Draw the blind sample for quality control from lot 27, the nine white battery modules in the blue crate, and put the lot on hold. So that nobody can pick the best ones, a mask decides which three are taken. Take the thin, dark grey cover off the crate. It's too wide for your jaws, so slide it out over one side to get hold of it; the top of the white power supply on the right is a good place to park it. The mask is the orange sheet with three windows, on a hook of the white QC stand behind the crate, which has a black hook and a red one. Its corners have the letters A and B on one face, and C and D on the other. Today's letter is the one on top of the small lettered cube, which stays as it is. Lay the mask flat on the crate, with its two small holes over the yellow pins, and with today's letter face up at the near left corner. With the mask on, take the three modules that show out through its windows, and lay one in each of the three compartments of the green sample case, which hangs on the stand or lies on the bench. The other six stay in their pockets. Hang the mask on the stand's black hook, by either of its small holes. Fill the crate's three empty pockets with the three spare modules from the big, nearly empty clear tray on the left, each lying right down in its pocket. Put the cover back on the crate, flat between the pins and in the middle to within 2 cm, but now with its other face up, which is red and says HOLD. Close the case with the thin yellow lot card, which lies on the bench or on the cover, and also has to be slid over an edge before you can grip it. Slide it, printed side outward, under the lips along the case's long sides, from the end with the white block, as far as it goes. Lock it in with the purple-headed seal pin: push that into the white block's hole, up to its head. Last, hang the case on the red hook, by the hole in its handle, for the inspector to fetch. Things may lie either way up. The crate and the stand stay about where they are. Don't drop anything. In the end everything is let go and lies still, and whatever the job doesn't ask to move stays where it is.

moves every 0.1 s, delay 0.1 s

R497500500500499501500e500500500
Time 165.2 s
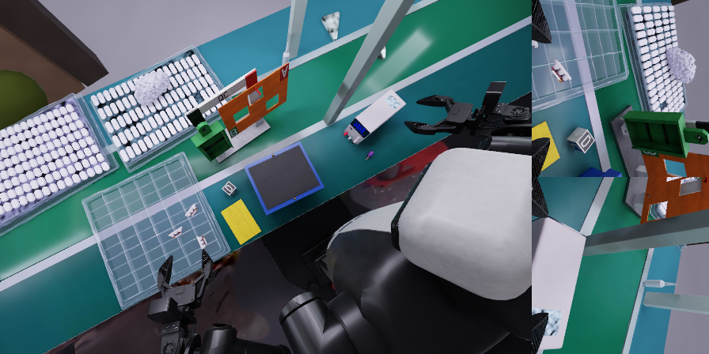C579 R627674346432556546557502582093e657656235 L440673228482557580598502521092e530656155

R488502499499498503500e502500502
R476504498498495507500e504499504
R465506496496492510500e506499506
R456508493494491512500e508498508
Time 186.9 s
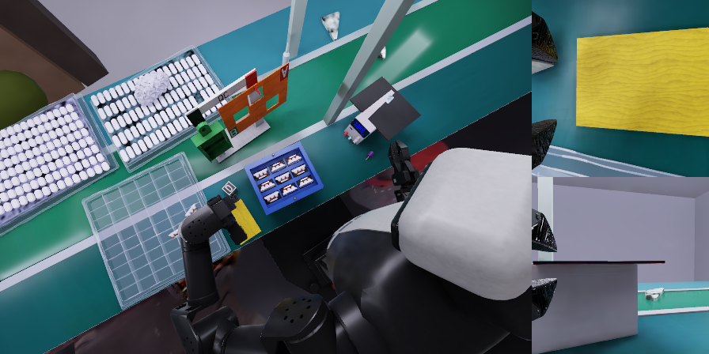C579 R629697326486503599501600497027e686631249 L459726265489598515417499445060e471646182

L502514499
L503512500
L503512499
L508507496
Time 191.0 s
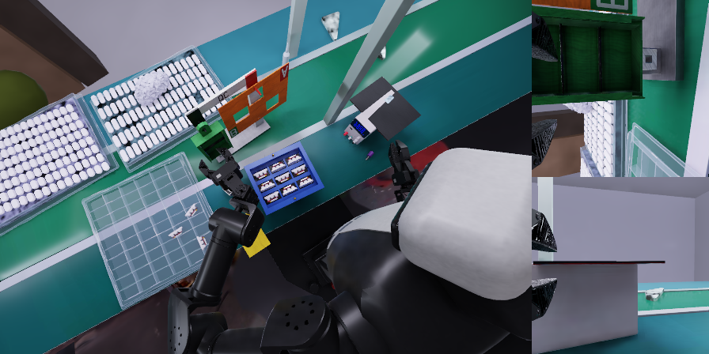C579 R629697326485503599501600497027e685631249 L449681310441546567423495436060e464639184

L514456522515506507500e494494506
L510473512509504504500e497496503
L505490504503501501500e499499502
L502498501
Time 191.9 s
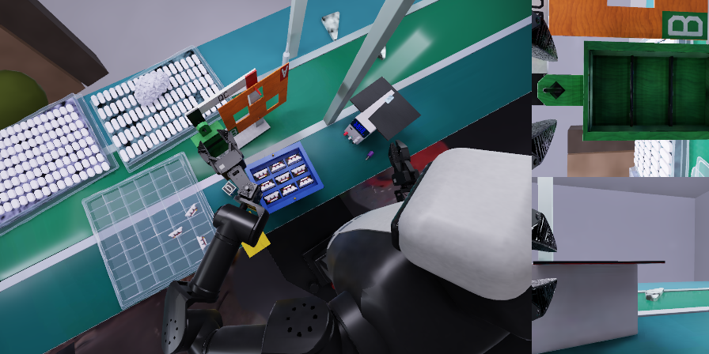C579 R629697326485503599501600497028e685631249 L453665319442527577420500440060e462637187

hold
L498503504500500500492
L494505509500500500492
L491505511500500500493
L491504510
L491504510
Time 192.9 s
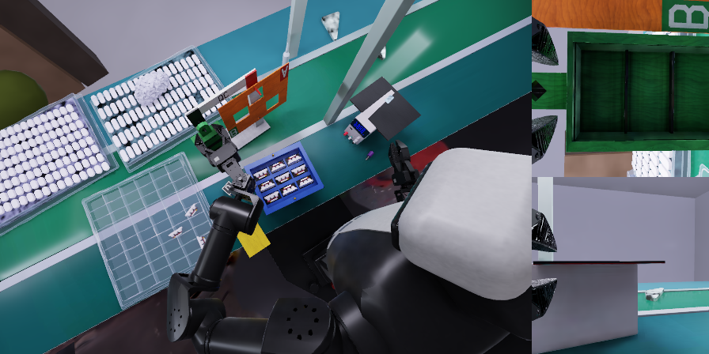C579 R629697326485503599501600497028e686631249 L448668326442528577420500440052e463639192

L498501502500500500460
L500500501500501500460
L500500501500501500460
L500500500500500500463
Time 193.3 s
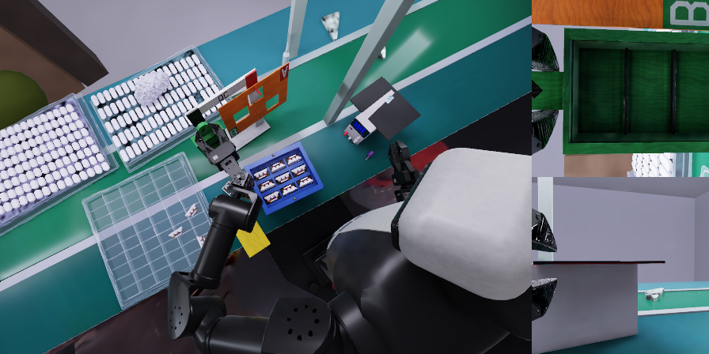C579 R629697326485503599501600497028e686631249 L447669327442527577420500440038e464639193

L500500500500500500463
L500500500500500500463
L502499497
L504497494
L506496493
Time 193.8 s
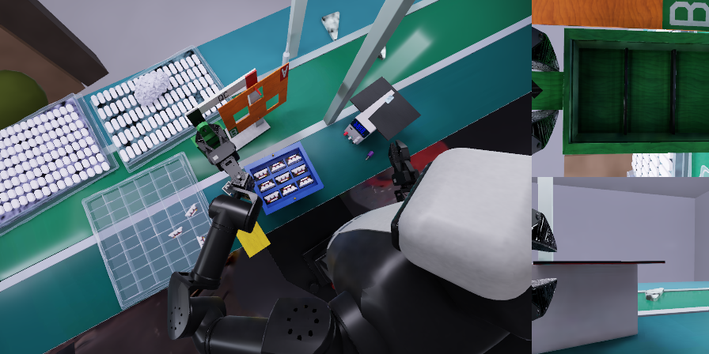C579 R629697326485503599501600497028e686631249 L447669326442528577420500440038e464639193

L505496493
L504497494
L503497494
L503496495
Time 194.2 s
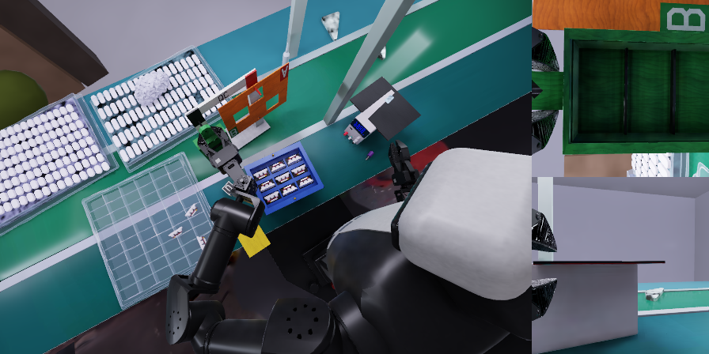C579 R629697326485503599501600497028e686631249 L449668324442528577420500440038e463638191

L502496496
L502497496
L501497496
L501497496
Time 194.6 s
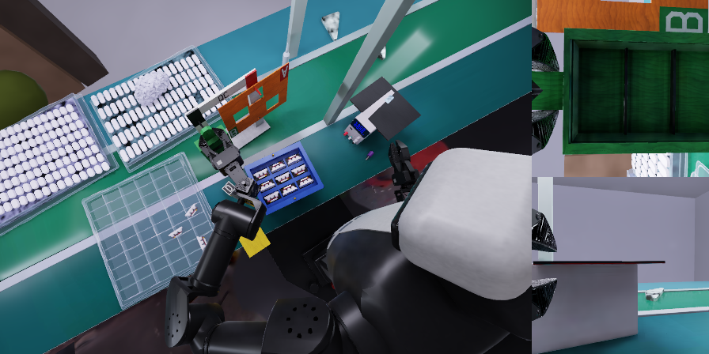C579 R629697326485503599501600497028e686631249 L451667322443528577420500440038e463638190

L501497496
L502497496
L502497497
L501497497
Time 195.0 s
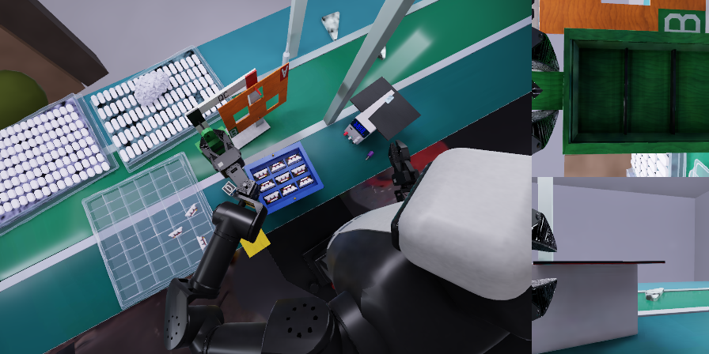C579 R629697326485503599501600497028e686631249 L452667321443528577420500440038e463638189

L501497497
L501497496
L502496496
L501497496
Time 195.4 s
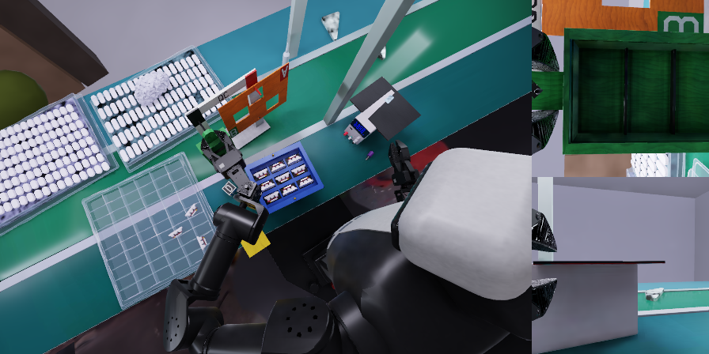C579 R629697326485503599501600497028e686631249 L453667319443528577420500440038e463637188

L501497498
L499498499
L499498499
L499498499
L499497500
L499497500
L499497500
L499497500
L499498500
L499498500
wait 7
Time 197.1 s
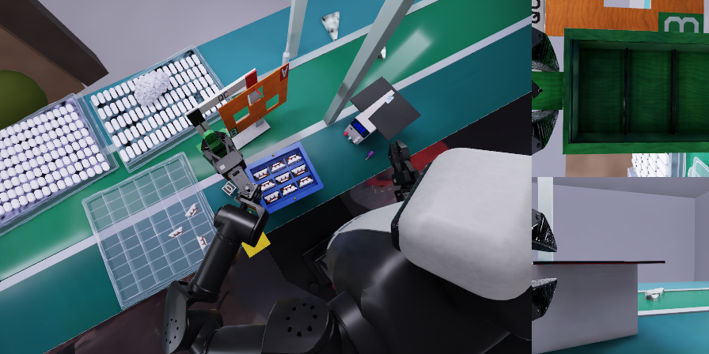C579 R629697326485503599501600497028e686631249 L453666318442528577420500440038e462637187

hold
L497501499498500499490e500499499
L493504495495499497490e499498498
L489507490491498494490e498496495
L488507484488498492490e498495493
L491502481487500491490e498494491
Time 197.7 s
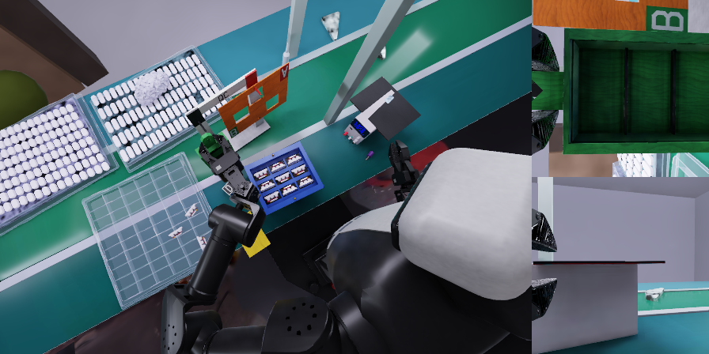C579 R629697326485503599501600497028e686631249 L451669315444539573421499439038e462636186

L498497478487502490490e497493490
L505493478488504491490e497492490
L509489480491506493490e498493491
L510489483494506495490e499494492
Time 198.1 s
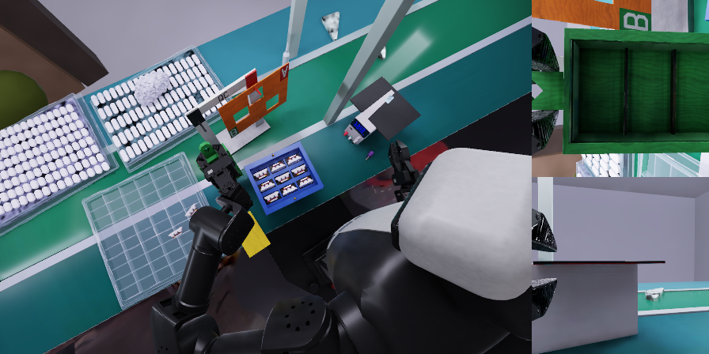C579 R629697326485503599501600497028e686631249 L452669306454560565418499443038e461633183

L506492489496504498490e499496494
L502497495e500499498
hold
hold
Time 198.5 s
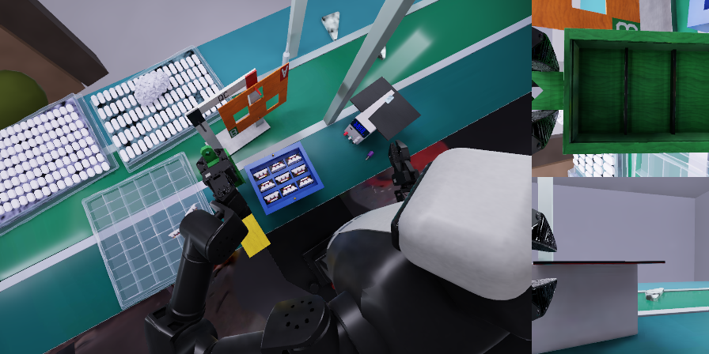C579 R629697326485503599501600497028e686631249 L454667303458564565415499447038e461632181

L501502500
L501501500
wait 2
L502509498497500498490e500500502
L505528492490501494490e498500507
L510550482481503490490e496499514
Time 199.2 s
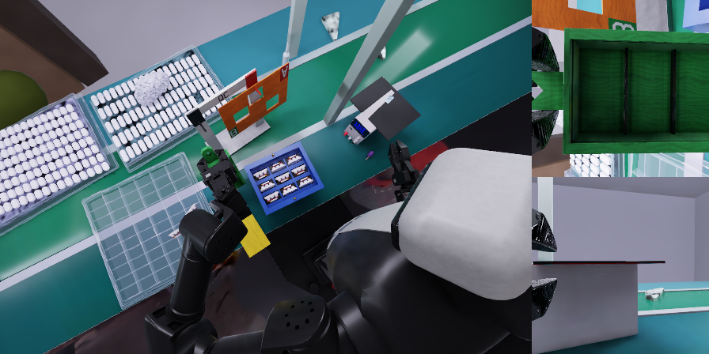C579 R629697326485503599501600497028e686631249 L454669302460568562415499447038e460631182

L514561473475504488490e494497520
L517560465471505486490e493495525
L518551461471506486490e492493527
L514537462474507487490e493491526
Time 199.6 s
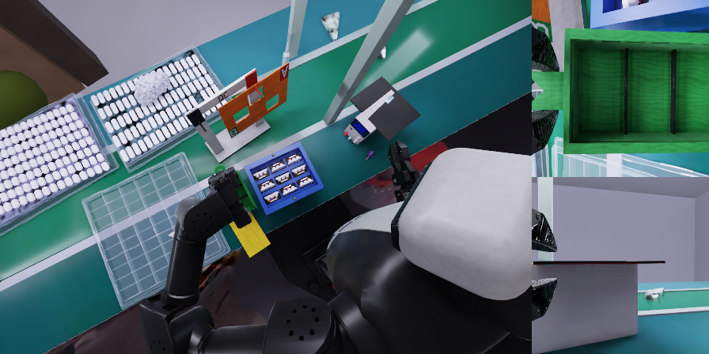C579 R629697326485503599501600497028e686631249 L462692289479591535411497454038e458630189

L511524466478507489490e493490523
L505513474484505491490e495491519
L502506485490503495490e497494512
L500502494496501498490e499497506
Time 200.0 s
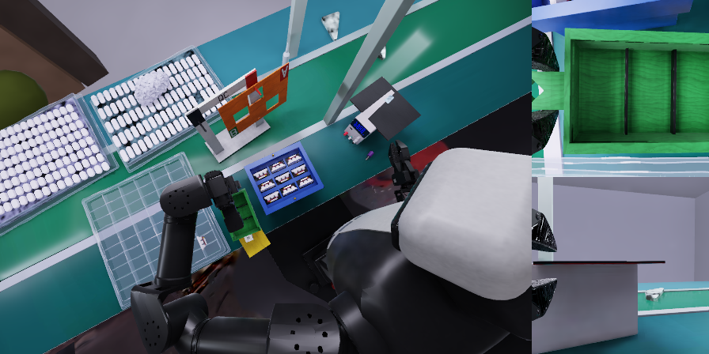C579 R629697326485503599501600497028e686631249 L466701277495599510407499462038e456627197

L502501499
hold
hold
hold
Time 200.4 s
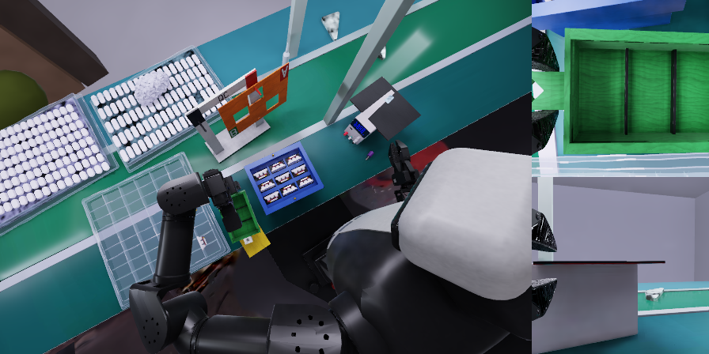C579 R629697326485503599501600497028e686631249 L466701276496600508407499463038e456626199

L505517492495498497490e501503505
L512549475485494492490e504508514
L516572458478490489490e507512522
L511561460480492492490e507511519
L503528478490496497490e504505510
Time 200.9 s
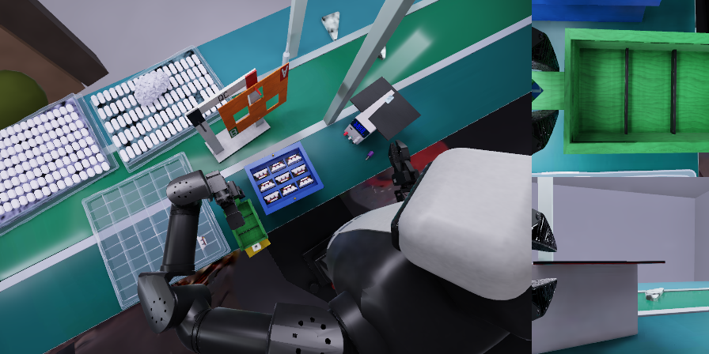C579 R629697326485503599501600497028e686631249 L470720266507599488411501455038e457629203

L501506496
hold
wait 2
L500506500
L500512501
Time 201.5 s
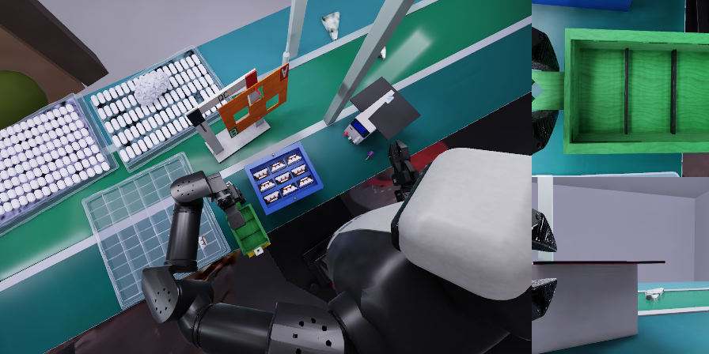C579 R629697326485503599501600497028e686631249 L470724262509598483412500453038e458630206

L501510500
L502507500
L501508499
L502507499
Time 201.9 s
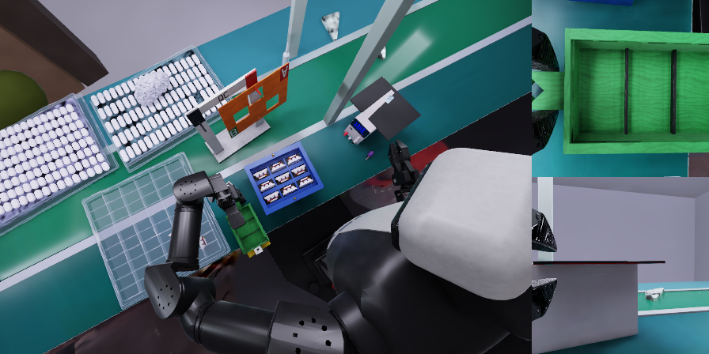C579 R629697326485503599501600497028e686631249 L470728263508598483412500452038e459631207

L502504500
L502502500500501499518
L502501500500501500518
L501501500500500500516
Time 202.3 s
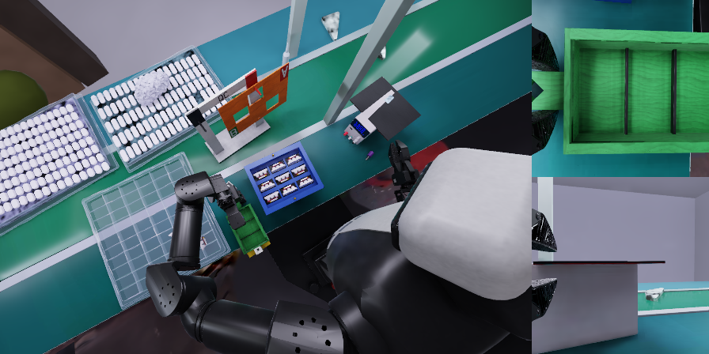C579 R629697326485503599501600497028e686631249 L470729263509598483412500453043e459632207

L501501500500500500508
hold
hold
hold
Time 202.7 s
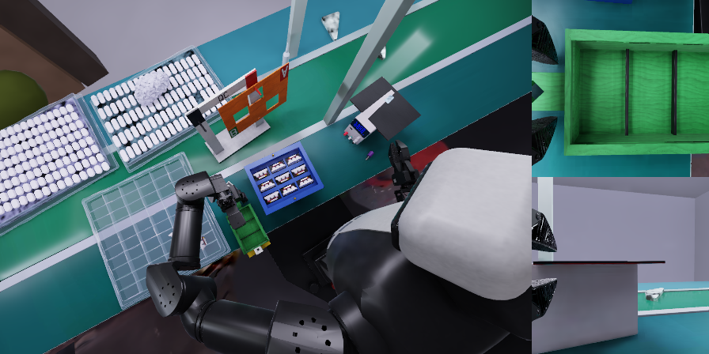C579 R629697326485503599501600497028e686631249 L470729263509598483412500453054e459632207

hold
L501494500500500500538
L500488500500500500538
L498485500500500500530
L498484500500500500513
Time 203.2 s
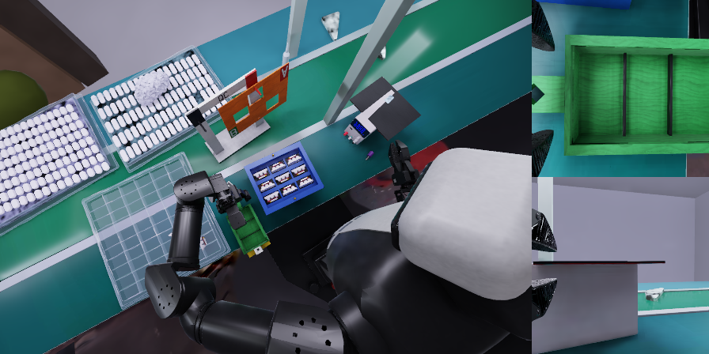C579 R629697326485503599501600497028e686631249 L471726263509598483412500453085e459631206

L498489500
L498490499
L499487499
L498485500
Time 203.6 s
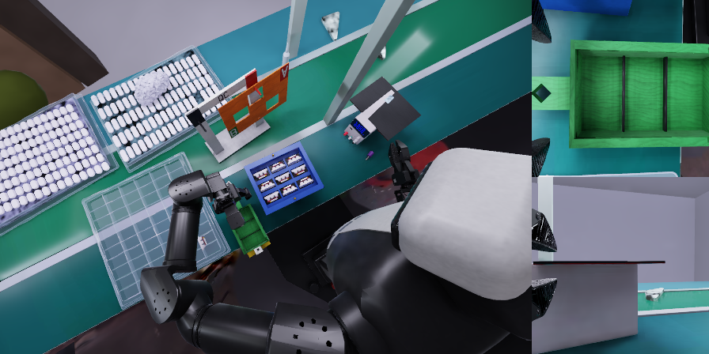C579 R629697326485503599501600497028e686631249 L471722263510598483412501453093e457629205

L498485500
L498490499
L498496499
L499499499
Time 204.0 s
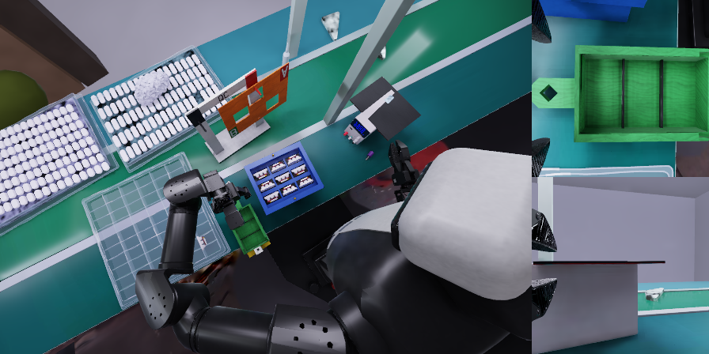C579 R629697326485503599501600497028e686631249 L471717263510598483412501453093e456627205

hold
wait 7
L489485534506504510500e500497514
L472446599519509527500e501488542
L478424621524510528500e503483551
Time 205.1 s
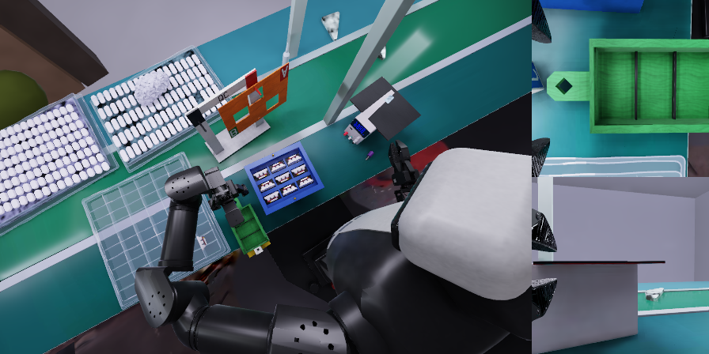C579 R629697326485503599501600497028e686631249 L465713272496599488411491456093e456626207

L496448573515506514500e502488530
L499486519504501504500
L499502499
L501501499
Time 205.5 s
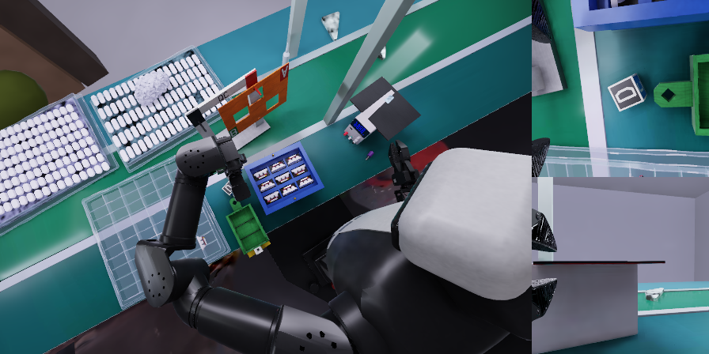C579 R629697326485503599501600497028e686631249 L462696296477597506411482459093e457622219

hold
L501502502500502501500e501500503
L502506507499506506500e503500510
L505509515499511512500e507500521
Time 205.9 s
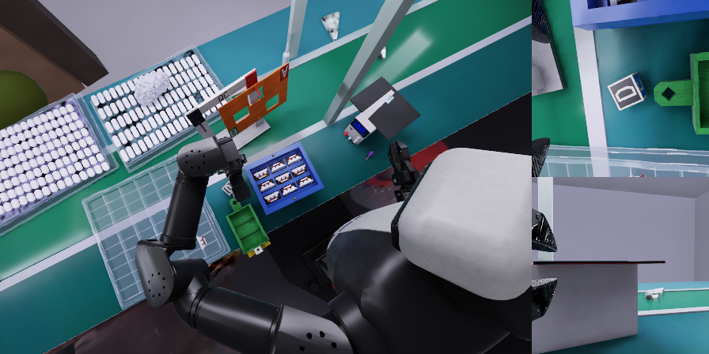C579 R629697326485503599501600497028e686631249 L461697297475597506410480461093e457622220

L510510524498516518500e511499531
L511506532499521523500e515496538
L511500542501525528500e519493543
L511491549502528532500e522489544
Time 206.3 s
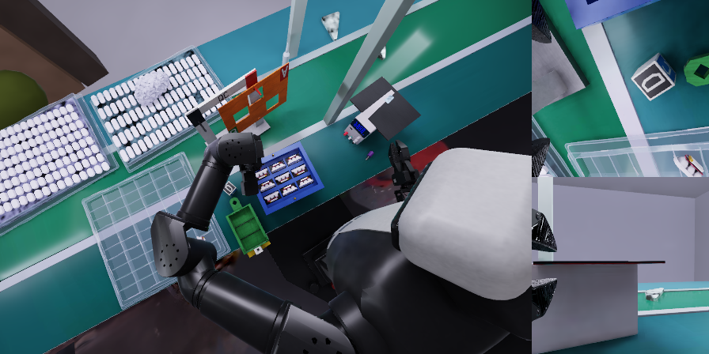C579 R629697326485503599501600497028e686631249 L462699307450586514414453482093e462621232

L515480556504531535500e526486545
L517469560506532537500e527483542
L522461559508531537500e528481538
L528457557509530535500e528480534
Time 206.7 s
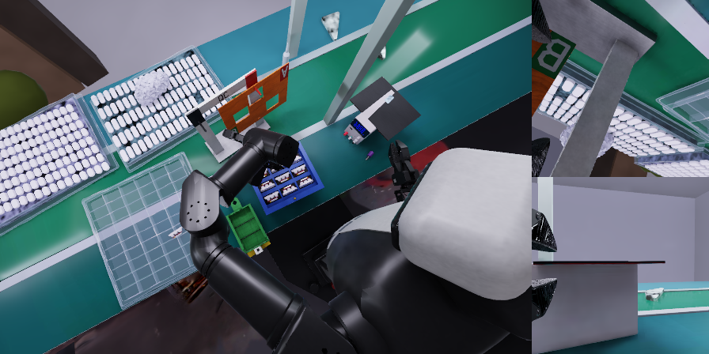C579 R629697326485503599501600497028e686631249 L467689330428551546446416507093e472616248

L531457550509527531500e526481528
L531462540507523526500e522483522
L527470529506518520500e518487516
L518482517503511512500e511492510
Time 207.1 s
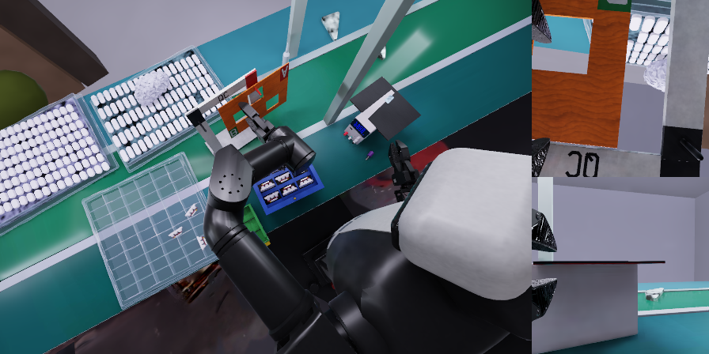C579 R629697326485503599501600497028e686631249 L478673349436514575487401508093e481609258

L508493507501504505500e505497504
L503498502
hold
hold
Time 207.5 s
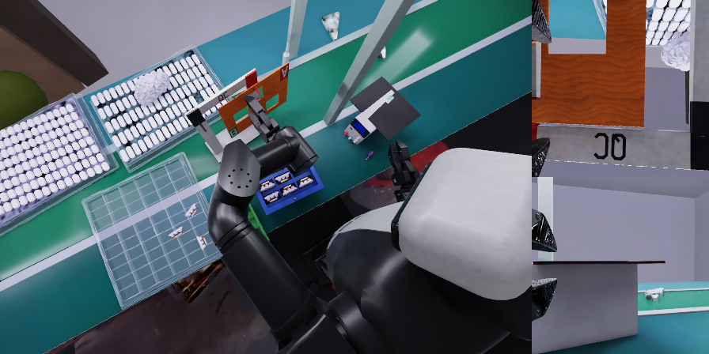C579 R629697326485503599501600497028e686631249 L481669352440508579495400506093e483607260

hold
L497501505
L493502509
L493501507
L493501508e498507497
L492502510e498508497
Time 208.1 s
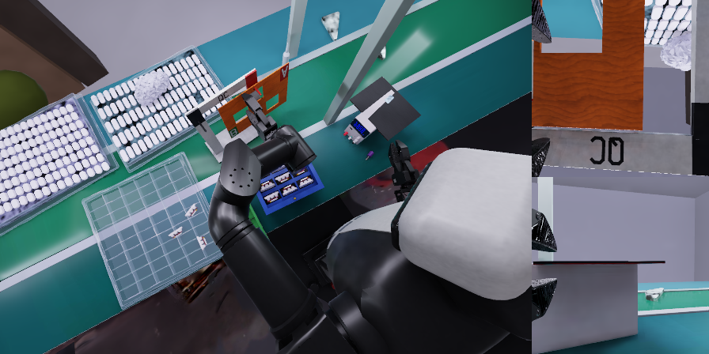C579 R629697326485503599501600497028e686631249 L479670355440508580495400506093e483607261

L492503506
L496501502499500500460
L499500501500500500460
L500500500500500500460
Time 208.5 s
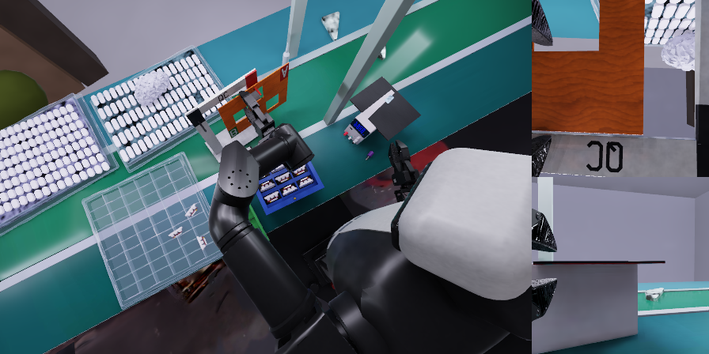C579 R629697326485503599501600497028e686631249 L477671357440508580495400507083e483609260

L500500500500500500460
L500500500500500500460
L500500500500500500460
L503499496
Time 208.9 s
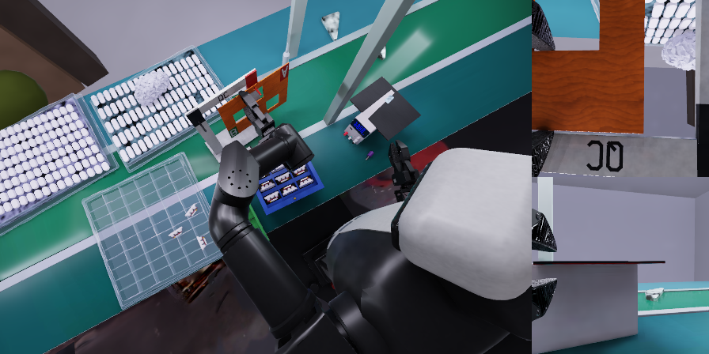C579 R629697326485503599501600497028e686631249 L477670357440508580495400507078e483609260

L506497492
L507497491e493508494
L506497492e493510493
L505498492
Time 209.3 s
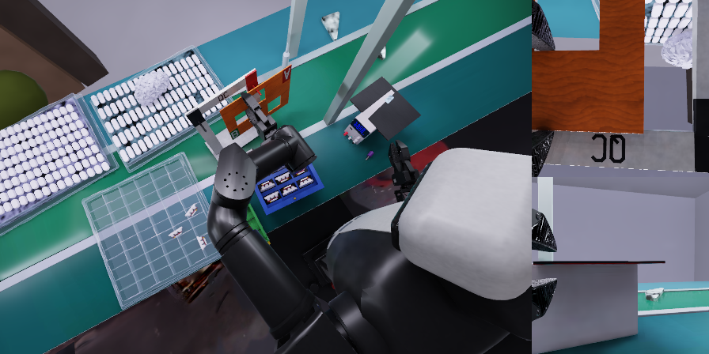C579 R629697326485503599501600497028e686631249 L479670354440508580496400507078e482610259

L506497493
L505497494
L503498497
L502498497e496508495
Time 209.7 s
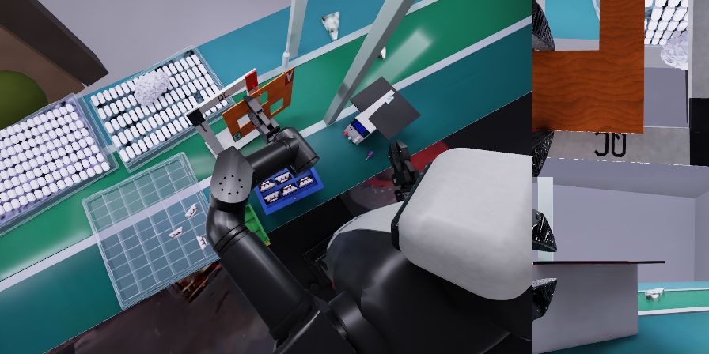C579 R629697326485503599501600497028e686631249 L482669351440508580495400507078e481612258

L502498496e496510494
L503500495
L503498496
L502498496
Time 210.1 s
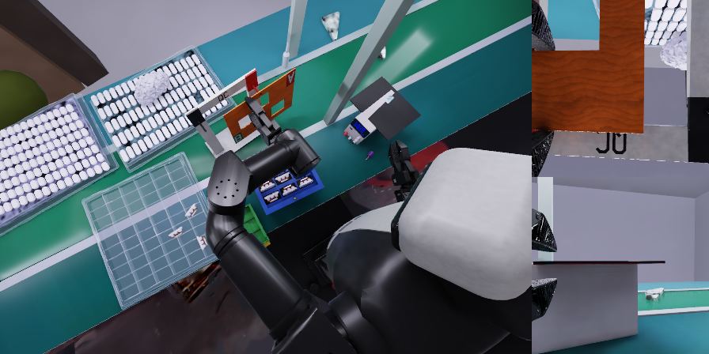C579 R629697326485503599501600497028e686631249 L483669350440508580495400507078e480614256

L502498497
L502498497
L502498497e498507496
L502498497e498507496
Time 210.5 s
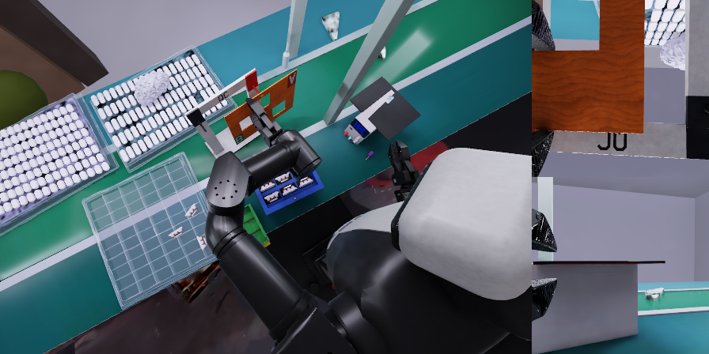C579 R629697326485503599501600497028e686631249 L484668348440508580495400507078e480615256

L502499497
L502498497
L502499497
L502499497
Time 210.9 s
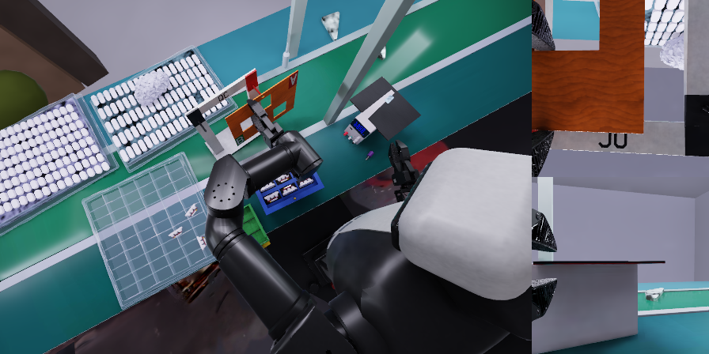C579 R629697326485503599501600497028e686631249 L485668347440508580495400507078e479617255

L502498497
L501498497
hold
hold
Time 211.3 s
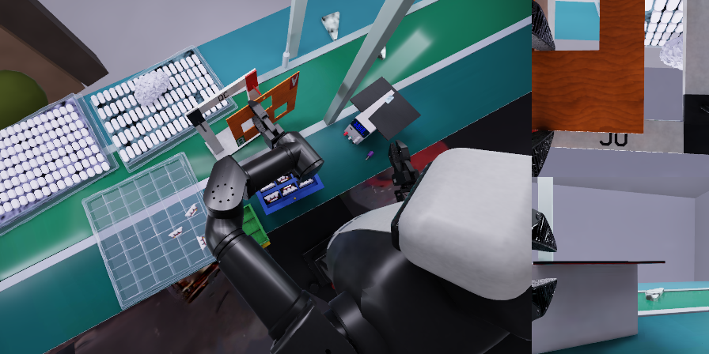C579 R629697326485503599501600497028e686631249 L485667346440508580495400507078e479617254

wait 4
L501501500500499497490e499500499
L502504497501496489490e497500498
L505508494503492478490e494500495
L507508492505488469490e491500492
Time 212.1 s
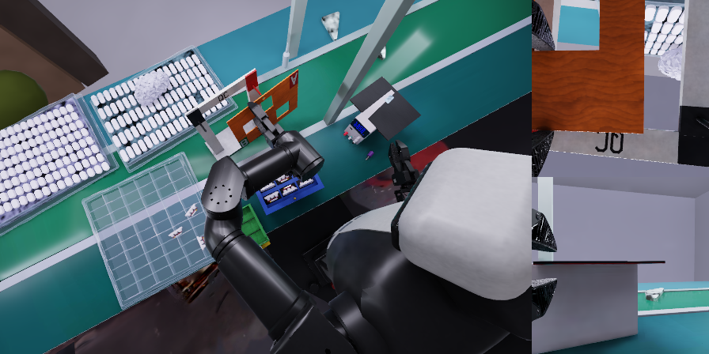C579 R629697326485503599501600497028e686631249 L486669345438515577483402506078e478617254

L510505492506484462490e489500490
L513499492507481458490e487500488
L515492492508478456490e486500487
L514486492508477457490e486500486
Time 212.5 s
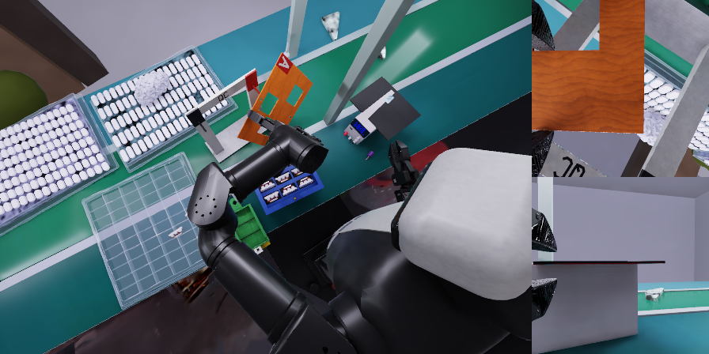C579 R629697326485503599501600497028e686631249 L491672341437545564435425488078e474617250

L512481493507478459490e486500485
L510478494506480464490e487500486
L508478495505482470490e490499488
L505482496504486477490e492499491
